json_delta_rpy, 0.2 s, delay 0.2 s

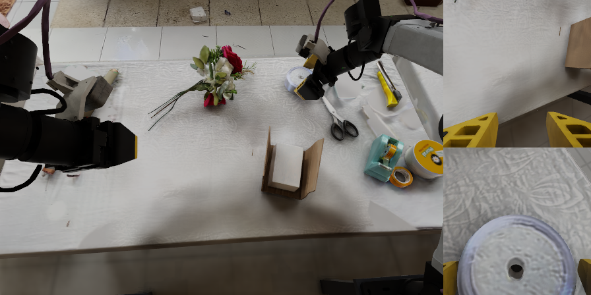R 535 -191 26, 26 53 -81, 90 -44 0, 93. L 248 215 193, 22 -49 -84, -11 -87 48, 38. Camera 71 76 556, 44 -5 -90, -6 -100 3

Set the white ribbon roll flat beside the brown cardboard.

{"right": {"position": {"x": 0.3, "y": 0.1, "z": 0.7}, "grip": 1.00}, "left": {"grip": 0.41}}
